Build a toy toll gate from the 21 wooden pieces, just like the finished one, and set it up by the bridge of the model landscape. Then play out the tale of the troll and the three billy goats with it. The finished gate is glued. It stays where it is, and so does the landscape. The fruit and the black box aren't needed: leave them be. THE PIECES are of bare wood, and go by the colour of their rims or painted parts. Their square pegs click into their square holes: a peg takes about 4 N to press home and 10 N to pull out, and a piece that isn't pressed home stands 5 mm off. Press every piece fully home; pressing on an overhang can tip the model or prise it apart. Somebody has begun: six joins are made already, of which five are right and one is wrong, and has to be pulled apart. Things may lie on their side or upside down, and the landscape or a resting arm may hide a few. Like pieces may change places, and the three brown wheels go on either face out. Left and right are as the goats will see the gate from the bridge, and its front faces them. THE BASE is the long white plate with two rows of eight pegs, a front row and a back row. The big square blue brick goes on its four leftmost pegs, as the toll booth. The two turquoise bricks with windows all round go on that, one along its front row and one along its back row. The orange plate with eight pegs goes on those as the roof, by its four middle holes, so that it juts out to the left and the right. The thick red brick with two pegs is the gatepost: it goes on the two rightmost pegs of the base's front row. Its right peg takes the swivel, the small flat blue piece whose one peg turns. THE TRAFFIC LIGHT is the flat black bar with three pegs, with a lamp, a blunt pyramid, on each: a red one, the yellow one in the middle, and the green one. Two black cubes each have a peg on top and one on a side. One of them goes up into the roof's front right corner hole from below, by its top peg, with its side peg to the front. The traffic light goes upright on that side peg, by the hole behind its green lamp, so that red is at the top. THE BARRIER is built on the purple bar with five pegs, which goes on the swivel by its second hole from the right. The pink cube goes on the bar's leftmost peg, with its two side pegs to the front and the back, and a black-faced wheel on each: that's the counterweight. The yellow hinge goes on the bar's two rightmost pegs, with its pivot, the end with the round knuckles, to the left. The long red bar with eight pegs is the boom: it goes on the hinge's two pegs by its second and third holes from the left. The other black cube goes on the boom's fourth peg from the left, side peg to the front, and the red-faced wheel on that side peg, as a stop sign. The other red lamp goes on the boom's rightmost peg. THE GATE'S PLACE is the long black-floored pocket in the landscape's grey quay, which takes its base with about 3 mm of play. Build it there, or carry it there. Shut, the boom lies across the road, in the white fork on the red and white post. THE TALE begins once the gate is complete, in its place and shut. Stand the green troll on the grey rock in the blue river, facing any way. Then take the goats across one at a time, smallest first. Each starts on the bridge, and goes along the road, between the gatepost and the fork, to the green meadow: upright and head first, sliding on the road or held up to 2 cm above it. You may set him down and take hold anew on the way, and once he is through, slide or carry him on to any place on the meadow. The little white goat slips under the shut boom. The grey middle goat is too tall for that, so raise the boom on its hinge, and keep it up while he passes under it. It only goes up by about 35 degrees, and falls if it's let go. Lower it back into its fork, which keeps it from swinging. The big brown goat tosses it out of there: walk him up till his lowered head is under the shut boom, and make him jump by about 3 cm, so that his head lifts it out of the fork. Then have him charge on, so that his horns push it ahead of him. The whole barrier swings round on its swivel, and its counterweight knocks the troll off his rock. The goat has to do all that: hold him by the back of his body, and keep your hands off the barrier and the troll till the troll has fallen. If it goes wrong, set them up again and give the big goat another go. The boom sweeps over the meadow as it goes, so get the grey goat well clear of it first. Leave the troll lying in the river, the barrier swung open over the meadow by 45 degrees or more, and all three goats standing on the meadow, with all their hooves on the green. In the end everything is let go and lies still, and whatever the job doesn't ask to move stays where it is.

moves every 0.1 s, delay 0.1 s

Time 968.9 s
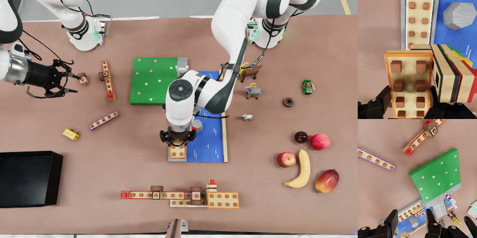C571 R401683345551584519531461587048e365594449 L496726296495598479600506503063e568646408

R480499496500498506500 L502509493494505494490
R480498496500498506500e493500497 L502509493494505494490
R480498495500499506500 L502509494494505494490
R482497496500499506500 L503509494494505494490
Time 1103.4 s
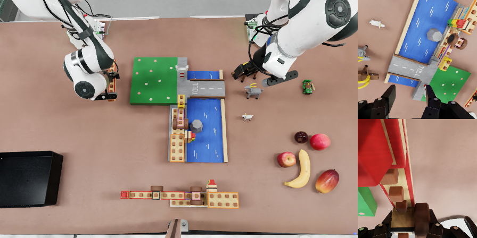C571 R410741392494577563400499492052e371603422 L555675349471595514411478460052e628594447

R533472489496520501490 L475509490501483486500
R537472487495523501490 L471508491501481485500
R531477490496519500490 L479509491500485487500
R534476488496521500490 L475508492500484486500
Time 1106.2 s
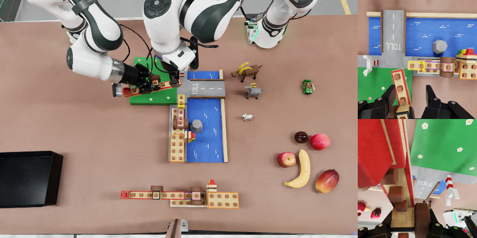C571 R477707359571569511480505598052e375598435 L497687352511599502501502400052e577614432

R530482488505511493490 L505512496498499497500
R527484489505510494490 L504510496498500497500
R525485490505509495490 L502507496
R524485491504508495490 L501503497
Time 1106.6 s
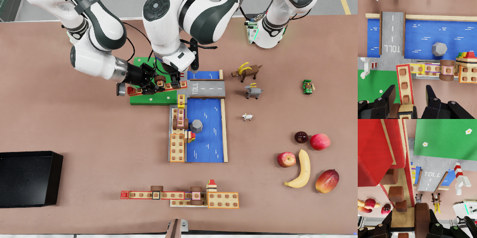C571 R483705357575566507489502599052e376598434 L498689352513599501501501400052e576615433

R523486493504507495490
R522486493504507495490 L499498499
R521487493504507495490 L499498500
R520486493504506495490e508502499 L499498500
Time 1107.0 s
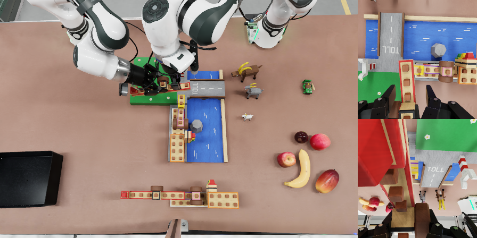C571 R486703355576565505493501600052e377599433 L498690351514599500501500400052e576615433

R519487494503506495490e508502500 L499498500
R516488496503505496490 L499498500
R514488497502504496490 L499498500
R511489497502503497490
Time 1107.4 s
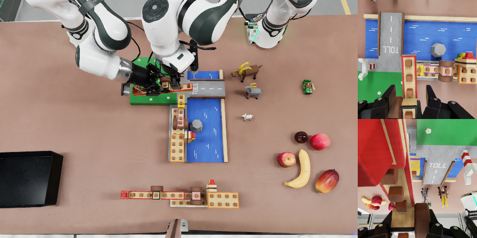C571 R489703354577563503496500600052e378599433 L498690351514599500501500400052e576615433

R510489496502503497490
R509489496502503497490
R509490497502503497490
R509491498502503497490
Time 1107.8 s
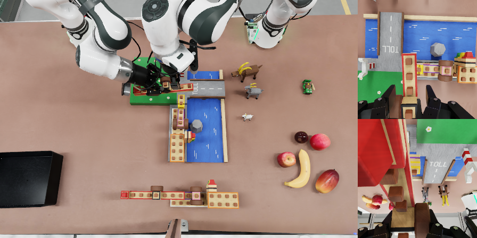C571 R489702354578563503497500600052e379599433 L498690351514599500501500400052e576615433

R506494499502502498490
R503497499
hold
hold
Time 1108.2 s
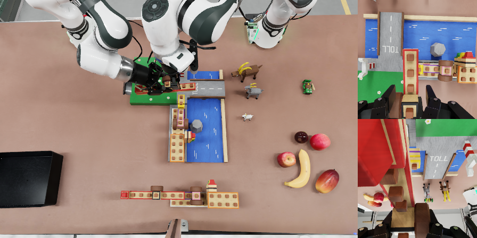C571 R491700353579561502499498600052e379600433 L498690351514599500501500400052e576615433

hold
hold
hold
hold
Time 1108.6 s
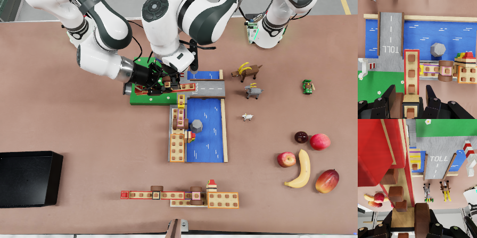C571 R491700353579561502499498600052e379600433 L498690351514599500501500400052e575615433

hold
L500511500
L501520501501500501500
L501526501
L500524501
L499522501
L498519502501501503500
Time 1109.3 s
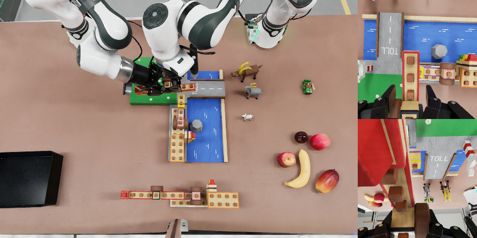C571 R491700353579561502499498600052e379600433 L499696351516599501502501400052e575616433

L498517503501501503500
L498516504501501503500
L498515504501501503500
L497512504501501503500
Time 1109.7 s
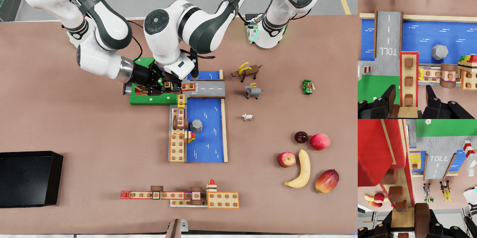C571 R491700353579561502499498600052e379600433 L500699350516599501502501400052e574616433

L497511504501502503500
L497512504501502503500
L497511504501502503500
L497509504501501503500
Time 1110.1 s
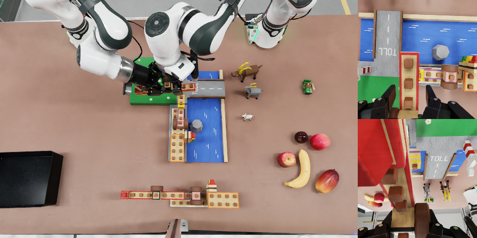C571 R491700353579561502499498600052e379600433 L500701351516599501502501400052e574616433

L497507503501501503500
L496506503501501504500
L496505503500501504500
L496505503501501504500
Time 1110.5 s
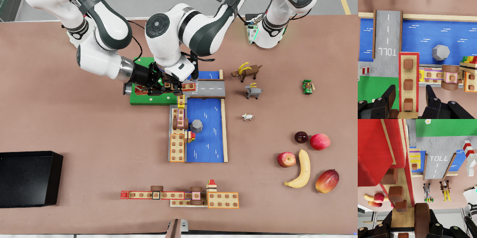C571 R491700353579561502499498600052e379600433 L500702350516599501502500400052e574616433

L498504505501501503500
L499501505502501502500
L499498505502501502500
L500496504
